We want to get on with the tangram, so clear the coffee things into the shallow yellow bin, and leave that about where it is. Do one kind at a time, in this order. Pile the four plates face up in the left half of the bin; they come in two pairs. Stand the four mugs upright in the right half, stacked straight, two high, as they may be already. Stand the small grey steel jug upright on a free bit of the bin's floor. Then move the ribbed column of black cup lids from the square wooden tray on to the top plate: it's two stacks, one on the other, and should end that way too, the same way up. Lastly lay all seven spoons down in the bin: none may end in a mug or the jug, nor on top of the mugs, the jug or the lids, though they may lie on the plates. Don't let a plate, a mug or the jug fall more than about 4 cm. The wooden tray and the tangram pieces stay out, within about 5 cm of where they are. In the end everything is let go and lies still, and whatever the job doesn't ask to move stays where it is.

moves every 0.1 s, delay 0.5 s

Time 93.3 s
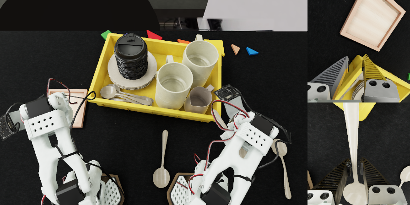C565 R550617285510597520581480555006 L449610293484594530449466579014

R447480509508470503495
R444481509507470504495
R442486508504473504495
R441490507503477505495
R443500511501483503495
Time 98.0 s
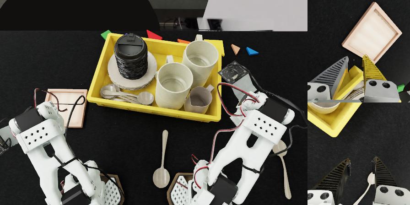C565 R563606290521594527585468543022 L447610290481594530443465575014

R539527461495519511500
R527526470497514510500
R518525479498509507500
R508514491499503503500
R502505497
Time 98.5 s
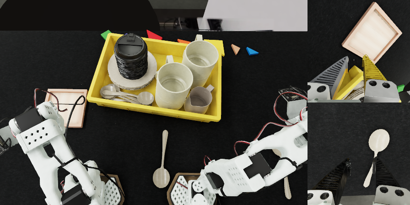C565 R587619274511599506599488508022 L447610290481594530443465575014

hold
hold
R500510501500499501500
R500520502
R498523503499498503500
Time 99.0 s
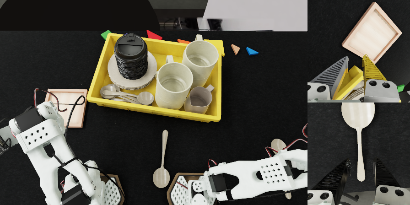C565 R596628264501600502600499492022 L447610290481594530443465575014

R497521505499496503500
R498517504500497502500
R498514502
R499508502500499501479
R498504502500499501479
R498502503500498500488
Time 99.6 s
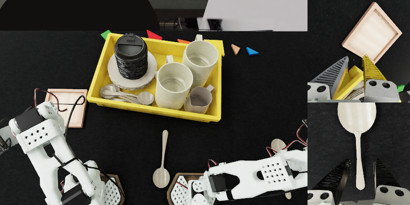C565 R596636264500600502600500493022 L447610290481594530443465575014

R498502502500499501495
R498502502500499501495
R498502502500499501495
R498502502
R499501502
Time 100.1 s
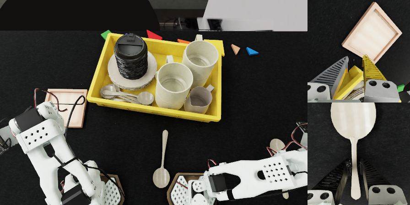C565 R596639264500600501600500494006 L447610290481594530443465575014

R499501501
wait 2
R499487500
R498473500
R493465504502499493495
R487462508504498485495
R471465517505493484495
R463466523506489484495
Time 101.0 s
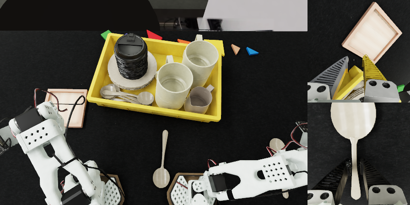C565 R594639265496600501600504495006 L447610290481594530443465575014

R457469528507484486495
R456473529508481488495
R453477527508477490495
R451478525509475492495
R449480521509473494495
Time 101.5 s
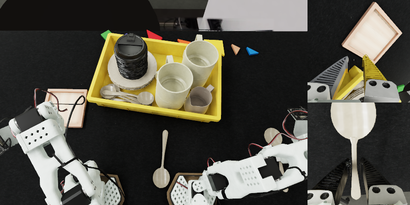C565 R583623271512599506599488507006 L447610290481594530443465575014

R447482518509470496495
R448484514508469498495
R448485511508469500495
R449488507507469501495
R450490504505468502495
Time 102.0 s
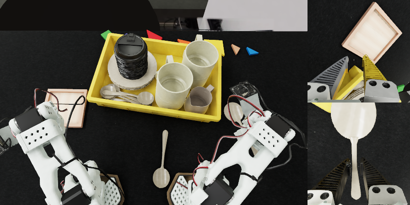C565 R557612286519595526584471546006 L447610290481594530443465575014

R449490504505469503495
R447492505504470504495
R444497506501473504495
R442499507500475503495
R443503513500481503495
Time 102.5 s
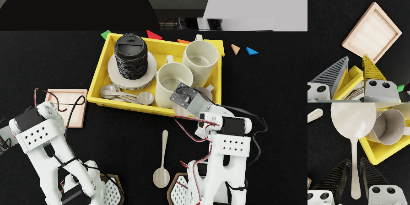C565 R530608291498592538545467583006 L447610290481594530443465575014

R444505519500489504495
R452508530500498503495
R460510540500503503495
R477514547500510503495
R491516550501514503495
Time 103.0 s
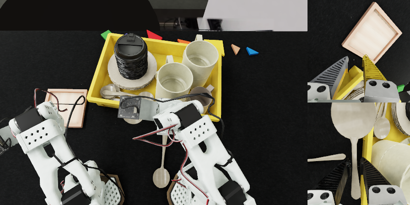C565 R501608295476592532503468595006 L447610290481594530443465575014

R500515541501512503495
R504516529501509502495
R504517515500505500495
R505518507498504500495
R503508503499503500514
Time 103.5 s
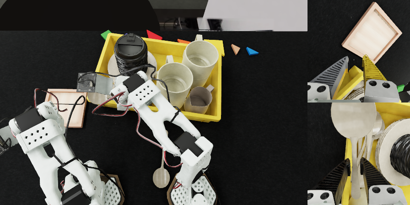C565 R482616314474591532508469595006 L447610290481594530443465575014

R503500503500502501508
R503496504501503502505
R503495504502503502500
R503496504501503501500
R503495504
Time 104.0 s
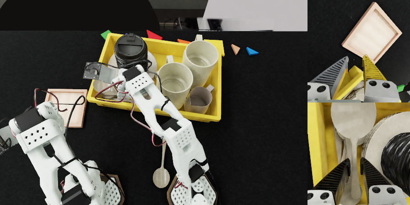C565 R483626320478593530513472595008 L447610290481594530443465575014

R502496504
R502498501
hold
hold
hold
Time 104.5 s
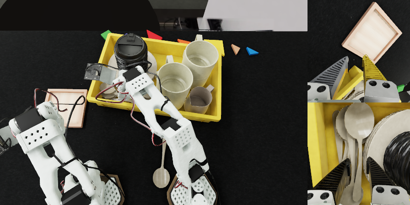C565 R483625321477592532515471595014 L447610290481594530443465575014

R498486498502499501508
R497472496503498502508
R501472490500501502506
R506481483496505501500
R512493471490516502500
R518503460484526501500
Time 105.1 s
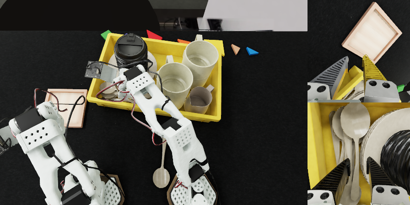C565 R484624321478593531516472595016 L447610290481594530443465575014

R519509460482533501500
R517512465483538501500
R516512467485541500500
R516511467487542500500
R521508462490542499500
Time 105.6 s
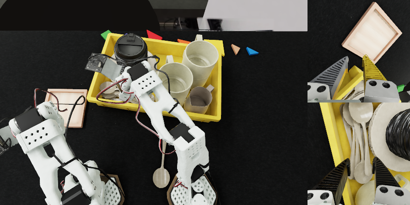C565 R490616309482596523541486590021 L447610290481594530443465575014

R527506457490542498500
R529507456494534498500
R531509455495526498500
R522513469497514499500
R511517484500505500500
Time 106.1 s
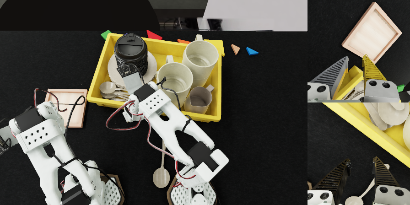C565 R501622291494600507595504531021 L447610290481594530443465575014

R504511492
R500503497
hold
hold
hold
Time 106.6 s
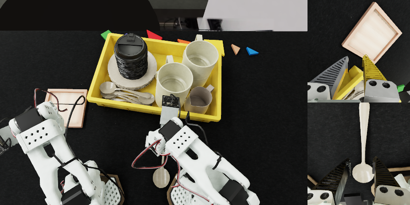C565 R513627273499600501599501487021 L447610290481594530443465575014

R500511501
R501521501
R503522499
R503520499
R502516499
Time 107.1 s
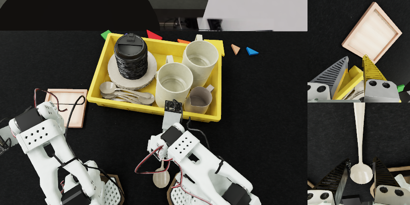C565 R513628272499600501599501487021 L447610290481594530443465575014

R503513498
R502508499498500498479
R502503499498499498479
R501501500499499499488
R500500500500500500495
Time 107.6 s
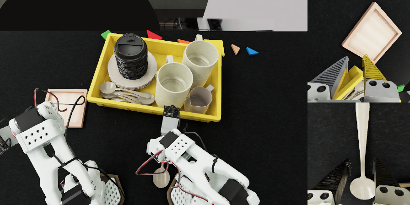C565 R512637273497600503599503487021 L447610290481594530443465575014

R501500500500500500495
R501500500500500500495
hold
hold
hold
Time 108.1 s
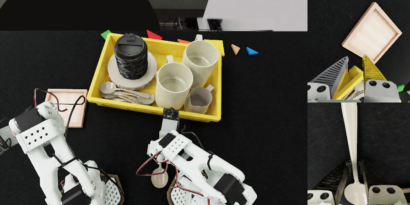C565 R513639272499600501599502487006 L447610290481594530443465575014

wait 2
R500487500
R499474501
R487466512505493505495
R479464519508486507495
R472464526510478507495
R468466530511472506495
R467469535514466505495
R469471537517462503495
R473477538518461500495
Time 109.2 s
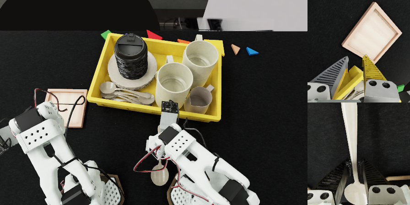C565 R510627276494600506600506496006 L447610290481594530443465575014

R476483539518460497495
R480492541518461493495
R482499543517462491495
R484511543514469490495
R483518541511475491495
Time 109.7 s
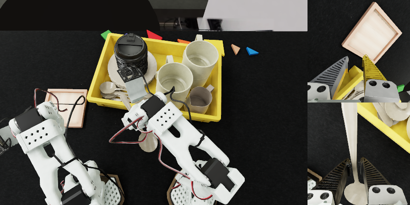C565 R494612295478595523579503562006 L447610290481594530443465575014

R488524527505485494495
R493527515502494497495
R496524507
R499521501499500499495
R501512499498500499514
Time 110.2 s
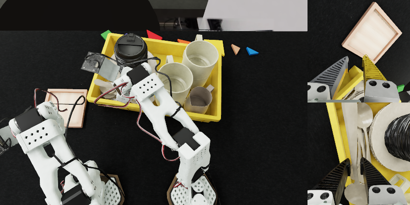C565 R484613317475591533522472593006 L447610290481594530443465575014

R500503500499500499508
R500500501500500500505
hold
hold
hold
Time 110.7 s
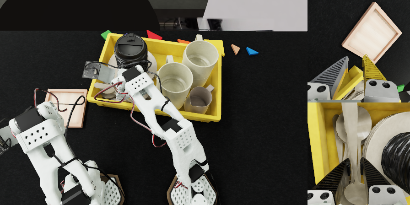C565 R483624320476592532516471595008 L447610290481594530443465575014

hold
hold
hold
hold
hold
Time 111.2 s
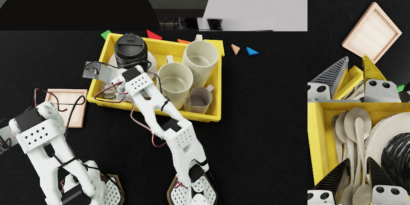C565 R483624320476592532516471594014 L447610290481593530443465575014

hold
R498486497501499501500
R497471494502498502500
R509461490504500503500
R521455486505503504500
R534457479504506503500
R543461477505510503500
R551467477505514504500
R554473477504517503500
R559485478502523502500
R561494480502528501500
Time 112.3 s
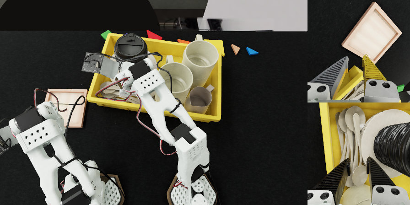C565 R490606314475589537520467592014 L447610290481593530443465575014

R561508483500532501500
R561517485498535500500
R559524484495537501500
R557527482495537501500
R546524481495531502500
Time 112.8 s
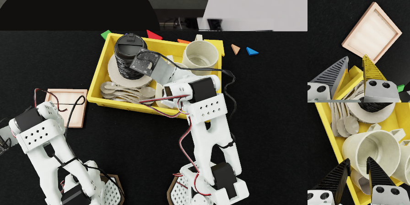C565 R519595303487586549552464577014 L447610290481593530443465575014

R535519481495526502500
R518510490498513501500
R505502497500504500500
hold
hold
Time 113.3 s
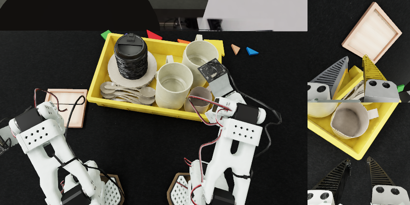C565 R549607294515591539589471535014 L447610290481593530443465575014

hold
hold
hold
hold
hold
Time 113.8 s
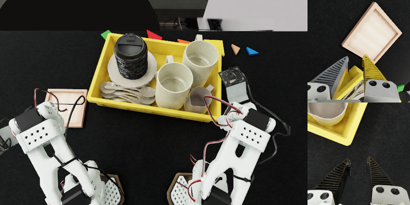C565 R553610291518592536593472525014 L447610290481593530443465575014

hold
hold
hold
hold
hold
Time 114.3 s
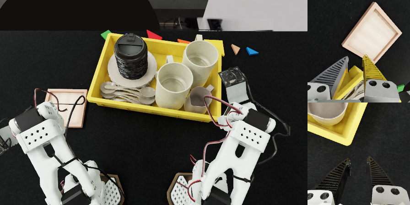C565 R553610291518592536593472525014 L447610290481593530443465575014

done
